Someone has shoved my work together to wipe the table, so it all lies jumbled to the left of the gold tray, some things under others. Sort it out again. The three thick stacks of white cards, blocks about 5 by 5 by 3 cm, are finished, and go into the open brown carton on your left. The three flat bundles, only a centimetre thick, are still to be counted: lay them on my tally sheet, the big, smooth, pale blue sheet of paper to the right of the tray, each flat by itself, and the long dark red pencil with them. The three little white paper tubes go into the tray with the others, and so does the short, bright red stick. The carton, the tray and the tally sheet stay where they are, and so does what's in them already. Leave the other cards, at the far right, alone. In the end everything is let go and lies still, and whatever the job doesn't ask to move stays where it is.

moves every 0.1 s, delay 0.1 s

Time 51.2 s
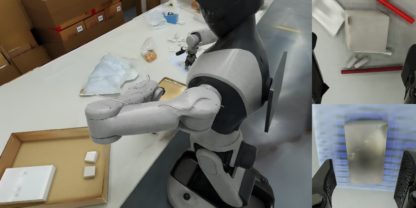C548 R566716539497600505574499567063e629616502 L492700410497596529583519447071e462606327

R497465499503501504500 L498513497491501507500
R494469498507501507500 L498516498490501507500
R494474496510500509500 L497518498489500507500
R495479493509500509500 L498516498491500506500e502511526
R495484494507500507500 L499514500496500503500e502511513
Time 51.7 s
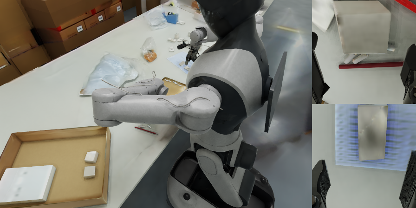C548 R564701537486597517575499567069e641616497 L490708408483598509580519442070e461609343

R495487494506500506500 L499512501
R496489495505500505500 L498510501
R497491496504500504500 L498509500
R497492497503500503500 L499507501
R498493498503500502500 L500506500
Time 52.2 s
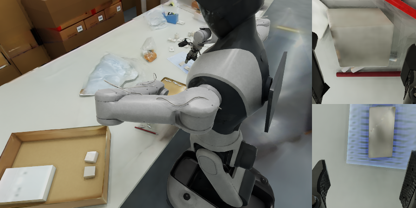C548 R562697534479595524574500567069e647617492 L489712408483598509580519443070e462612346

R498493498503501502500 L500506500
R497494498503501503500 L499506500
R497494498503500503500 L499506501
R499496499 L499503501
R500497500
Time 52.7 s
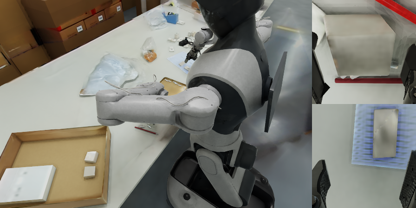C548 R561694533475593528575500566069e649617491 L489715409483598509580519443070e462613347

R500498501
hold
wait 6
L500500500499500500460
L500500500499500500460
L500500500500500500460
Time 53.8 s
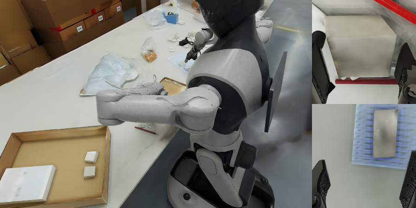C548 R561694533475592529575500566069e649617490 L489715409483598509579519442055e462613347

L500500500500500500460
L500500500500500500460
L500500499500500500460
L500490499
L500480500
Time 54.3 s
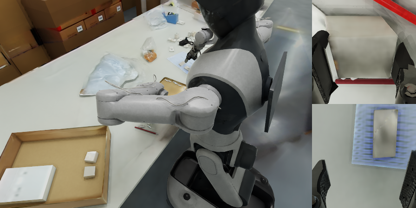C548 R561694533475592529575500566069e649617490 L489715408483598508579519442052e462613346

L500463502
L499451502
L498467503
L498488504
hold
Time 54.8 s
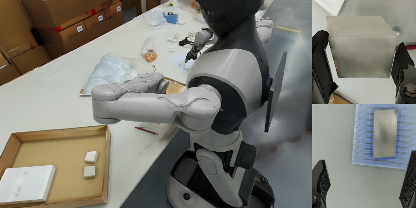C548 R561694533475592529575500566069e649617490 L489700409483598509579519442053e461605342

hold
R494492489500493500500 L493492490500498500490
R488485478500487500500 L486485480499496499490
R484482472500484500500 L482481477499494499490
R485484471500483500500 L482481477500494499490
R484488470500483500500 L482481478500494499490
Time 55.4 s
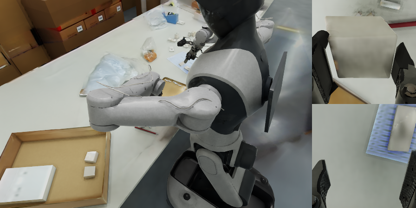C548 R556689524471593523562499579069e650617490 L484695401484598506583517447053e462602333

R484491469500482500500 L481481477500494499490
R483494467499481500500 L481482477501493499490
R483497467499480500500 L481484475500493499490e510488465
R484500468500480500500 L481487474500493499490e512490467
R484503469500480500500 L480489475500493500490
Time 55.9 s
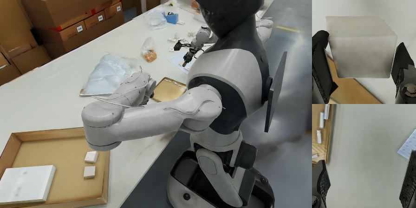C548 R548685507464593511529500596069e648617492 L474686387486599504589515457053e466598313

R485505468500480499500 L480491474500492499490
R486505469500480499500 L480493473500492499490
R486505469500479499500 L479496472500492499490
R486506470499480499500 L479498472500492499490
R486506470499480500500 L478499472500491499490
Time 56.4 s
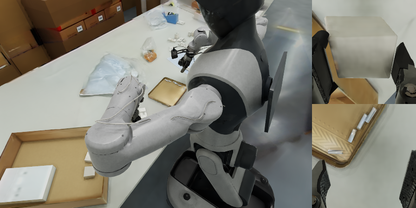C548 R541687492463593498494500600069e641615496 L465683373488599502594512469053e474599297

R486505470500480500500 L478499472500491498490
R487505471500480499500 L478499473500492498490
R487505470500479499500 L479499473500492499490
R487506471500480499500 L480499472500491499490
R487506471500480499500 L479500472501491499490
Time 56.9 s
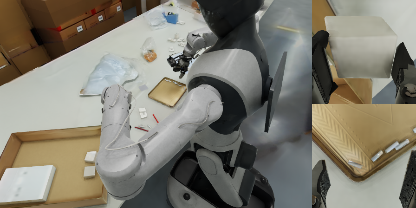C548 R535688479466593487462499593069e632614501 L455683361490600500598510480053e481602287

R487505472500480499500e472505510 L479500472501491498490
R487505472500480499500e472507509 L479499472500491498490
R487506470499480499500 L479499472500492499490
R487506470499480499500 L479499473501492499490
R486504471500480500500 L479499472501492499490
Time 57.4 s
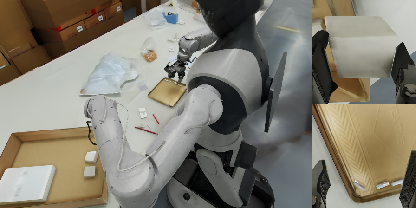C548 R528691465474593476433500574069e618615506 L446683346494600499600506494053e488605281

R486504471500480500500 L478499472500492499490
R487504471500479500500 L478499472500492499490
R486504471500480500500 L479499473501492499490
R486505470500480500500 L479499472501492499490
R486505469500480499500 L479500472501492499490
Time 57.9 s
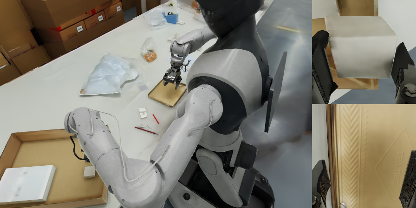C548 R522692452483594469411499546069e600616507 L436683332496600499600504507053e492607278

R486505469500480499500 L479502473501492499490
R485504468499479500500e460509492 L480504473501493499490
R485504468499479500500e460510489 L482510474500494499490
R485505467500480500500 L483515475500494498490
R485505466500480500500 L486522478500494498490
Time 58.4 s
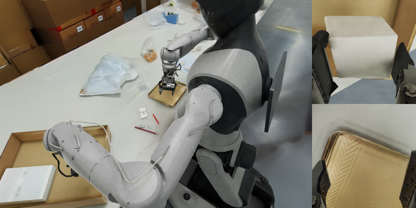C548 R515694437496594465401500511069e581619504 L426686319498600500598502519053e492607278

R485505465500480499500 L488527481499494499490
R484505465500481499500 L492531485499496499490
R484505464500481500500 L494533488499497499490
R491503477499489500500 L498520492
R492502479499491500500e478493484 L499518493
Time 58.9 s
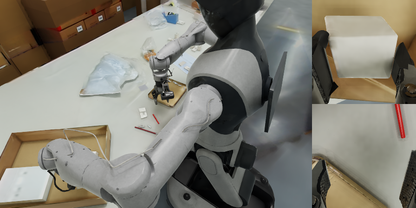C548 R508696422507594466402500479069e561620494 L421699312499600501596500526053e487606282

R491503480500489500500e471473480 L496520495
R491503480501488500500 L498522493
R494502492502493500500 L500513495
R495502493502495500500 L500510496e498505502
R496503491501495500500e486484484 L498510497
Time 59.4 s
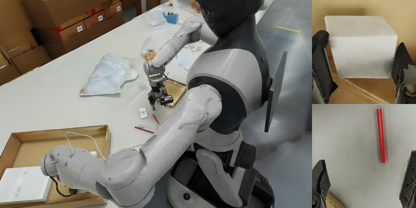C548 R505697414512593467406499465069e551612486 L420707310500600500596500526053e484606284

R496502490501495500500 L499511497
R496502494501496500500 L499509497
R497502494500497499500e490488487 L499507498
R498502495501497499500e491486487 L499507498
R497502496502497500500 L499507498
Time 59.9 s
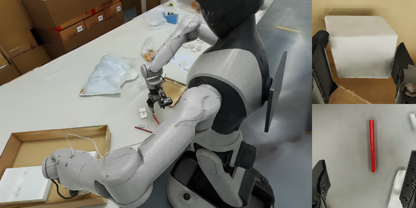C548 R503698409515593467409500459069e546606480 L419711310500600500596500526052e482607286

R498501495501497500500 L499507497
R498501495500497500500 L500506497
R499501497e495489491 L500504498
Re497490493
R500501502
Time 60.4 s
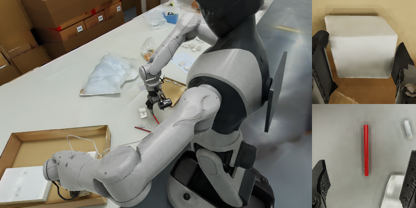C548 R502698407515594468411499455069e543603476 L419713309500600500596500526052e481607287

hold
hold
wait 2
R499510504506500503460 L500499500500500500528
R497520508512500506460 L500499500500500500528
R499520507513499506465 L500484500500500500524
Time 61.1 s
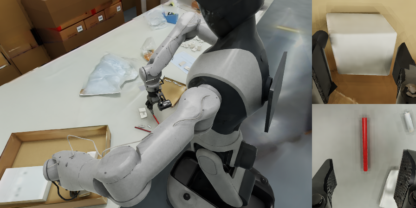C548 R501701409512596474410499456047e542601473 L419713309500600500596500527064e482607286

R500517505512499505484e489484474 L500469500500500500507
R500513503510500504494e490484475 L497466504
R500516505511499504500 L498466507508500502500
R500520504512499505500 L501464508513500504500
R501516502509499504500 L500472504511499504500
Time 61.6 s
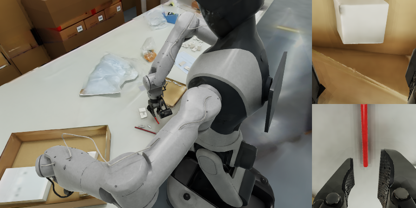C548 R499710412502600494410499456022e538598464 L419700309499600505597500526079e487607281

R503518499504499501500 L501474507512499504500
R502521500 L503474510513500503500
R502520500e499523505 L502477508511500503500
R501510499e501517508 L502481508509500503500
R501503498 L503484508508500503500
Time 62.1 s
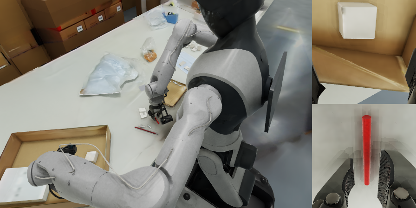C548 R500719412500600500411500455022e535603460 L421687312493597525596500527079e497608274

L502486507506500502500
L502489506505500501500e506496497
L501491505504500501500
L503494502503500500500
L503494502503500501500
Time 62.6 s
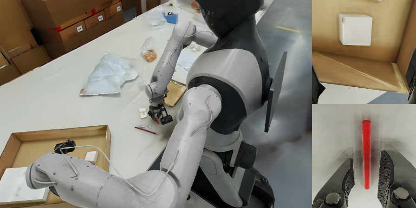C548 R500719412500600500411500455022e535605461 L421683315491594532596500527079e501608272

L502494503
Re501504505 L502494503502501501500
Re501505505 L501493503503501501500
L500496502
L500497502
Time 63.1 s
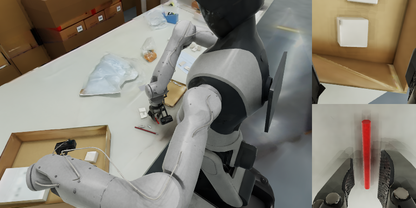C548 R500719412500600500411500455022e536606462 L422681316490593535596500527079e503608271

L500498501
hold
hold
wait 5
R500500500500500500478
R500500500500500500478
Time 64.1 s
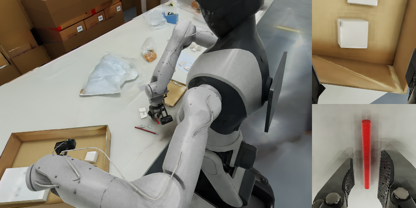C548 R500719412500600500411500455016e536606462 L422680316490593536596500527079e503608271

R500500500500500500490
hold
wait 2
R500490500
R500480500
R499470500
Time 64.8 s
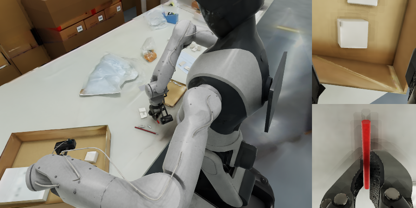C548 R500717412500600500411500455005e536605463 L422680316490593536596500527079e503608271

R499466500
R499464501
R499464501
R498478501
R498492500
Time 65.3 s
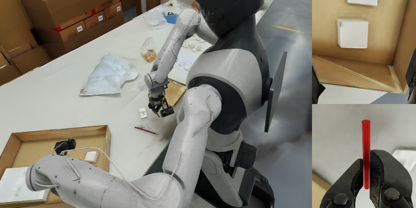C548 R500701412500600500411500455005e539594465 L422680316490593536596500527079e503608271

hold
hold
R504501513500505500496
R507502526500510500496
R508503535500513500496
R508503535500514500496
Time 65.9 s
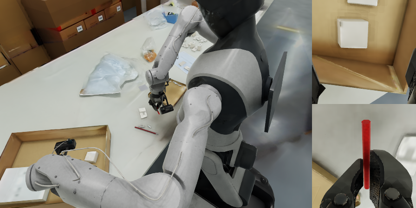C548 R501700418500600499407499463005e541592468 L422680316490593536596500527079e503608271

R509503535500515500496
R508502534500516500496
R508502534500517499496
R508502534500517499496
R508503535500517500496
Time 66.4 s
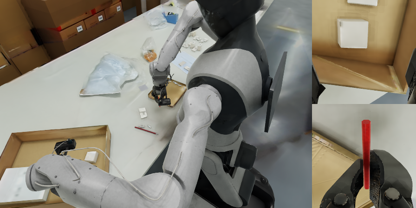C548 R505702434500600499400500490005e549590479 L422680316490593536596500527079e503608271

R508503534500518500496
R509502534500518500496
R508502534501518500496
R509502534501517500496e521506521
R509502533500517500496e522508521
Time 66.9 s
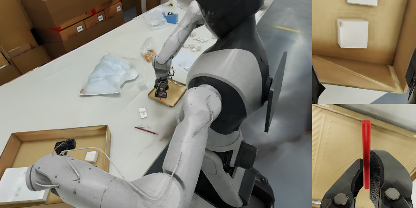C548 R508703451500600500402499521005e557590487 L422680316490593536596500527079e503608271

R509504531499517500496
R508505532499516500496
R508507533500515500496
R508509533500515500496
R505506519500509500496
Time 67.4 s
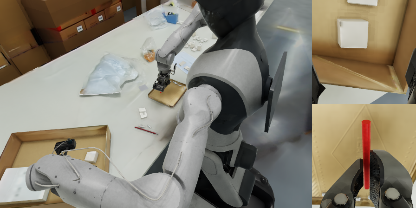C548 R512705467499600500412499547005e566592495 L422680316490593536596500527079e503608271

R504510515500506500496
R504514513500505500496
R505516516500505499496e506514507
R503509509e505510505
R501508504
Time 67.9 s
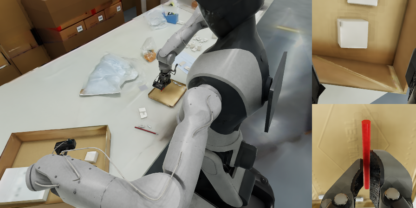C548 R514711475500600500417500555005e569596498 L422680316490593536596500527079e503608271

R500509502
R501511502
R501509503
R501508502
R501507502
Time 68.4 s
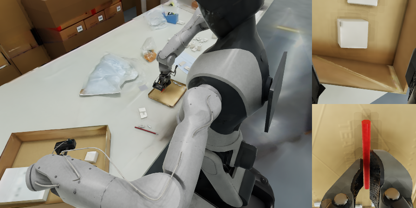C548 R514715476500600500417500556005e569599498 L422680316490593536596500527079e503608271

R501507501
R500507502
R500505501
R501503500
R500501500
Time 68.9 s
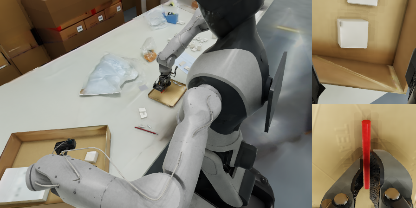C548 R515717477500600500417500556005e569601499 L422680316490593536596500527079e503608271

hold
hold
R500500500500500500540
R500499500500500500540
R498479494500501501540
R495459487499503501537
